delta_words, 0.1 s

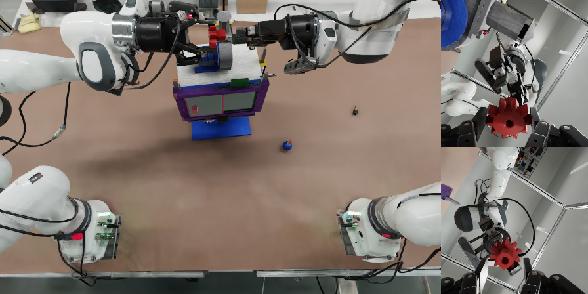R 40 410 432, -99 -8 -14, 14 -84 -53, 46. L -19 407 428, 99 -6 -10, 0 -87 50, 56. Camera 935, -1 94 35, 100 1 0

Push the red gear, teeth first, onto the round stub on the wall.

R left 20 down 1 away 1 cw 1 tipright 1 open 1 L tipaway 0 close 41
